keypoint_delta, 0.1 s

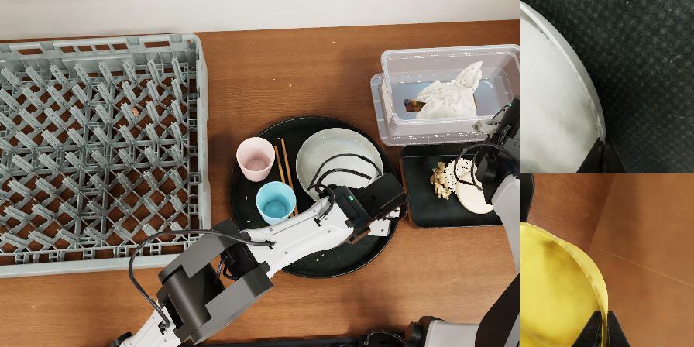R 515 709 316, 83 49 29, 39 -86 33, 5. L 151 853 260, 5 91 41, -14 41 -90, 2. Camera 885, 0 93 37, 100 0 0

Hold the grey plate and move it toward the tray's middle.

R522458506468526519472537511 L500500500500498504499502496
